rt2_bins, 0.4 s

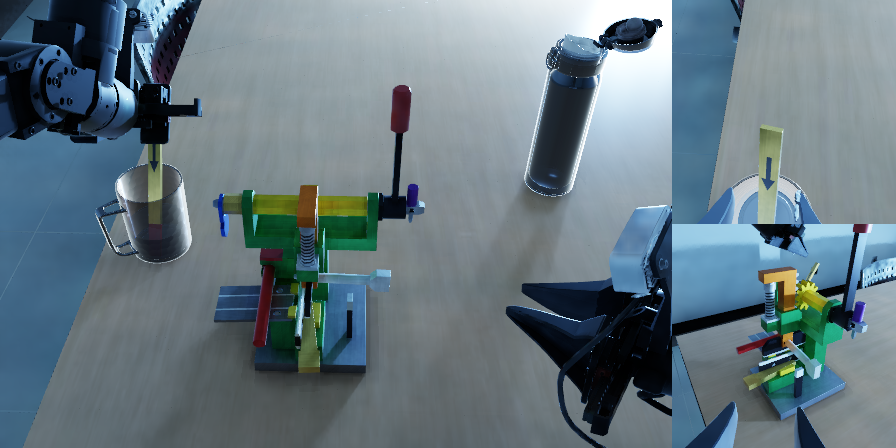R 319 -177 196, 52 85 -12, 85 -52 -5, 27. L 589 206 179, 78 1 -63, 2 -100 0, 29. Camera -58 -41 600, 75 3 -65, 5 -100 0

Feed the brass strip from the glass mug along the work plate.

0 128 128 128 128 128 128 171 133 131 124 128 131 128 166
